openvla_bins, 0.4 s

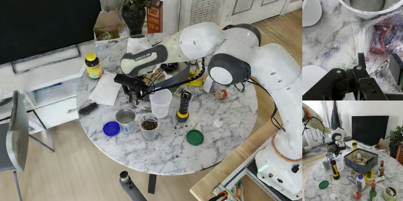R -86 4 1236, -8 81 57, -90 -31 31, 36. Camera 1091, 0 -61 -79

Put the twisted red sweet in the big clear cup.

125 139 140 128 129 129 105
